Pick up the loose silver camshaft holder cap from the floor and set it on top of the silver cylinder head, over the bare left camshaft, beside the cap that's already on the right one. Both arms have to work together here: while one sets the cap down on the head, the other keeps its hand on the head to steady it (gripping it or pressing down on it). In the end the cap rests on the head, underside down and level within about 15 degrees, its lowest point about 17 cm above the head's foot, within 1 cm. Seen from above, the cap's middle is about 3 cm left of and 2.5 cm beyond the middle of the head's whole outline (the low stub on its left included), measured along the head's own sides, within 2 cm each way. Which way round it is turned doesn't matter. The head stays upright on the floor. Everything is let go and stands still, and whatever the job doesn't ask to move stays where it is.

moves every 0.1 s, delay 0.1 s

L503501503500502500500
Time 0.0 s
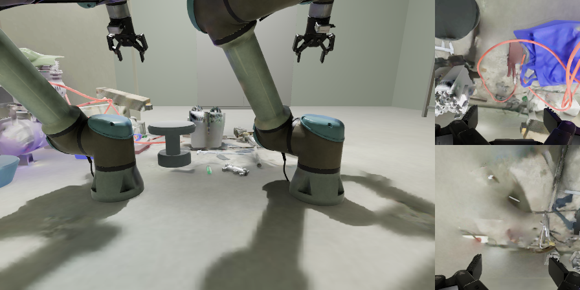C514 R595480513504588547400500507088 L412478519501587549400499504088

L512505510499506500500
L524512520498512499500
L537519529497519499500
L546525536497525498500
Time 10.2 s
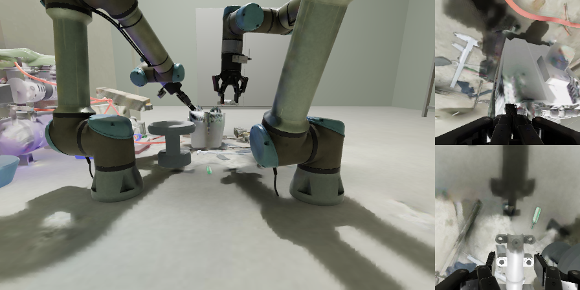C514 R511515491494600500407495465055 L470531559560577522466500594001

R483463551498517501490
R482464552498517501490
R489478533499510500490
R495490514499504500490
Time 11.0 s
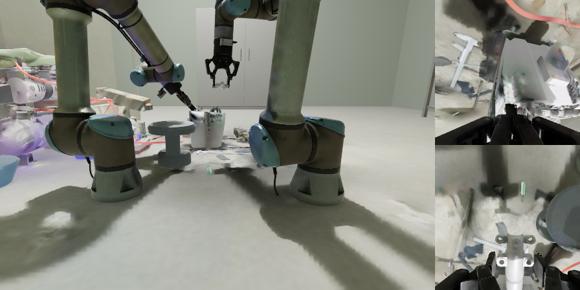C514 R505502509493600498402493484055 L470531559560577522466500594001

R498499507
R491498523501501500490
R481499547
R471503570500503500490
R464511586
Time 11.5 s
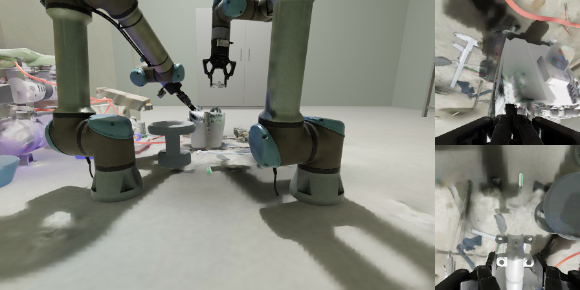C514 R499502523493600499401493485055 L470531559560577522466500594001

R458522595499503500490
R455533598499503500490
R455543595499503500490
R459550585500503500490
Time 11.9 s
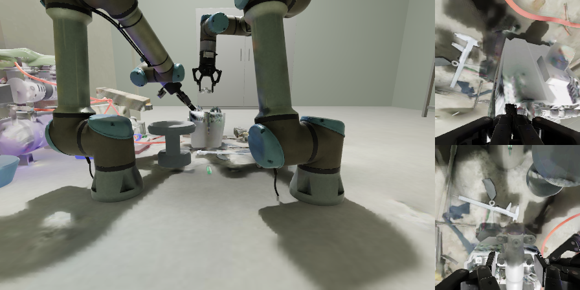C514 R483512558493600498401493489055 L470531559560577522466500594001

R464551570
R472544552500502500490
R482529532
R492513514
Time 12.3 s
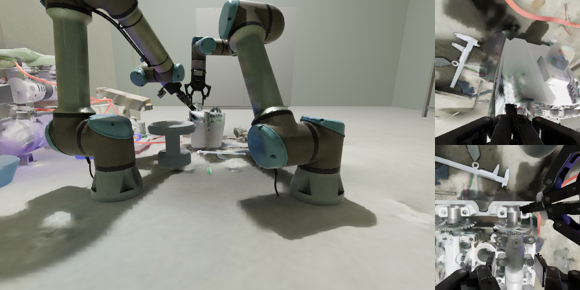C514 R472528579493600498401493492055 L470531559560577522466500594001

R497503503
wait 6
L500501500
L500502500
L500502500
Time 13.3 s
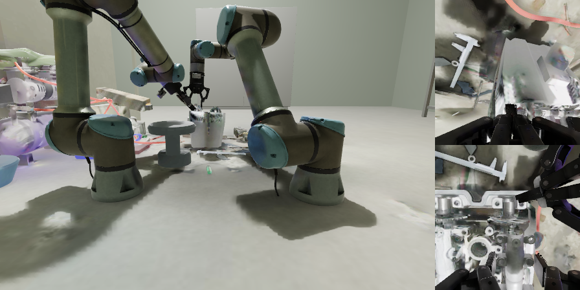C514 R472529580493600498401493492055 L470531559560577522466500594001

hold
hold
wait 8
R502504499500501500490 L499502500
R504508498 L499502500
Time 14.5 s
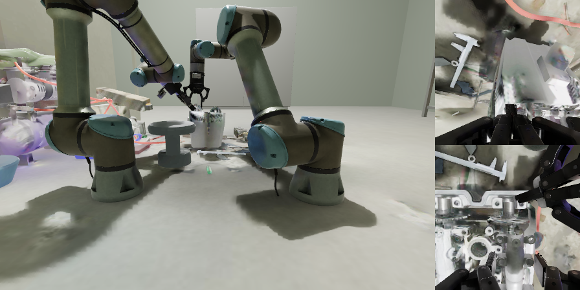C514 R472529580493600498401493492055 L470531559560577522466500594001

R506510497500502500490 L499502500
R507507499 L499502500
R505506499 L499502500
R503505500 L499502500
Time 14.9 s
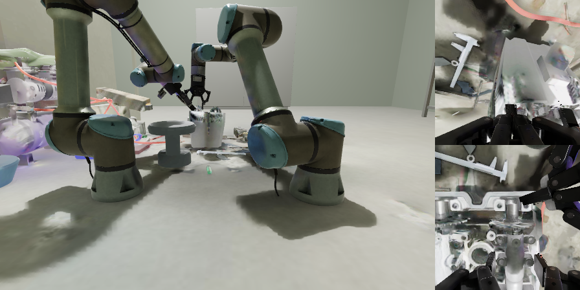C514 R473533579493600498400493494055 L470531559561576522466500594001

R501503500 L499502500
R501503500 L499502500
R501503500 L499502500
R501503500 L499502500
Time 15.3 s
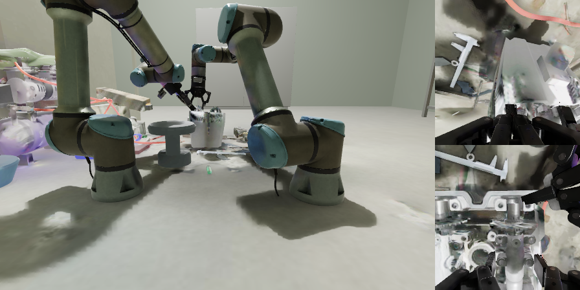C514 R473534579493600499400493494055 L470531559561576522466500594001

R501503500 L499502500
R501503500 L499502500
R501503500499500500521 L499502500
R501503500499500500521 L499502500
R501503499499500500521 L499502500
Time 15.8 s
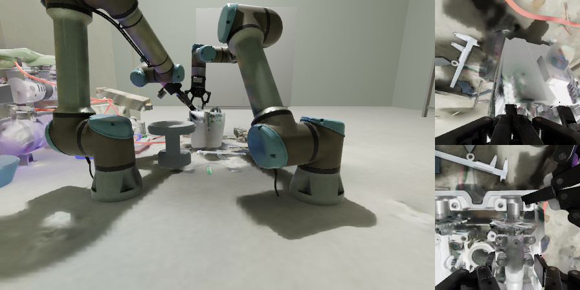C514 R473534579493600498400493494059 L470531559561576522466500594001

R502502500500500500516 L499502500
R502500500 L499502500
L499502500
R501497500 L499502500
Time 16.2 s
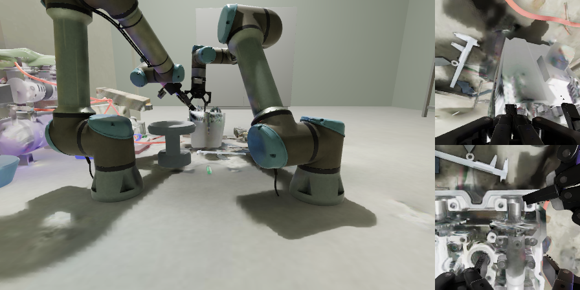C514 R473535579493600498400493494075 L470531559561576522466500594001

R501498500 L499502500
L499502500
L499502500
L499502500
L499502500
R500496500 L499502500
R500493500 L499502500
R500487500 L499502500
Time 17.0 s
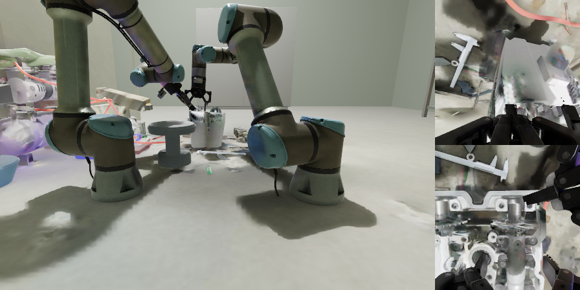C514 R474534579493600498400493494075 L470531559561576522466500594001

R500484500 L499502500
R500488500 L499502500
R500479500 L495494498
R500467500 L490485496
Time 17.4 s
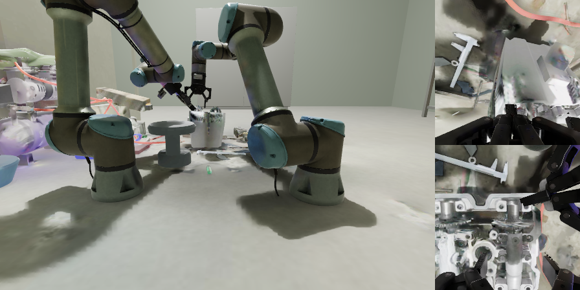C514 R474529579493600498400493494075 L470531559560577522466500594001

R500454501 L484473494
R500453501 L482466495
R500462501 L484469495
R500473500 L488476496
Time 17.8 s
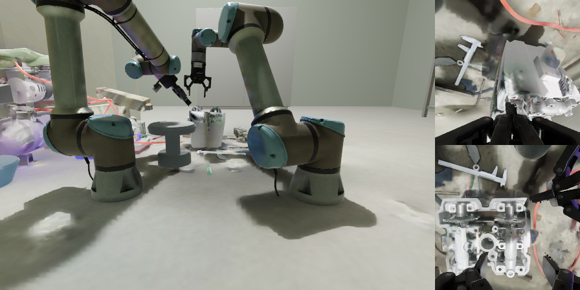C514 R474512579493600498400493494075 L464521556560577522466500594001

R500490500 L494487498
R500497501 L497494500
R499502501
hold
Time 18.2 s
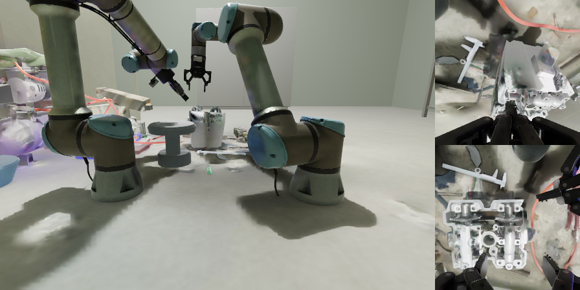C514 R474509579493600498400493494075 L462518556560577522466500594001

hold
hold
hold
hold
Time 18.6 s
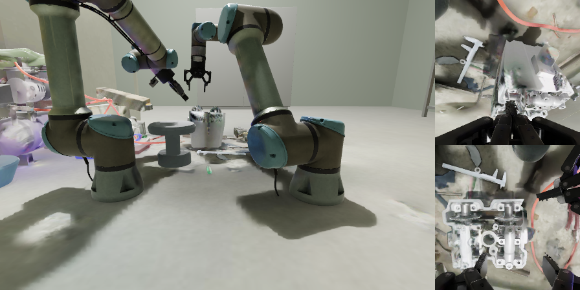C514 R474509579493600498400493494075 L462518556560577522466500594001

hold
hold
hold
hold
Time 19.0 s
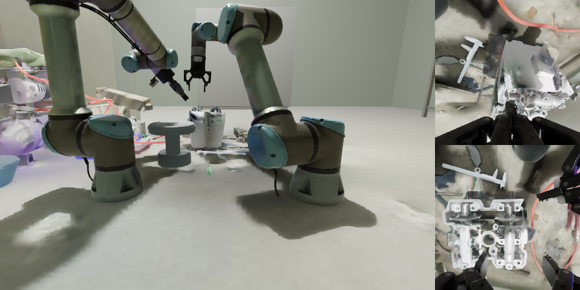C514 R474509579493600498400493494075 L462518556560577522466500594001

hold
hold
hold
hold
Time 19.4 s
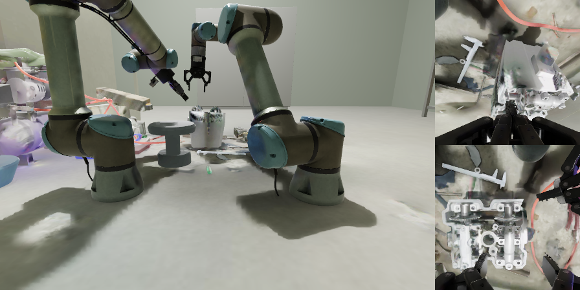C514 R474509579493600498400493494075 L462518556560577522466500594001

hold
hold
hold
hold
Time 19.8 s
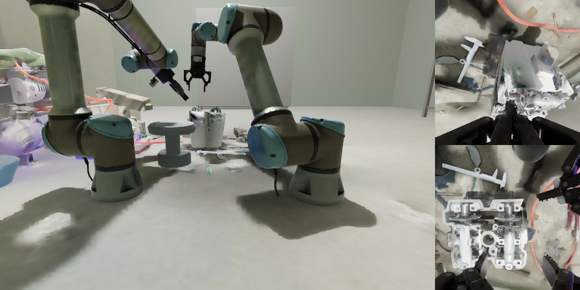C514 R474509579493600498400493494075 L462518556560577522466500594001

done
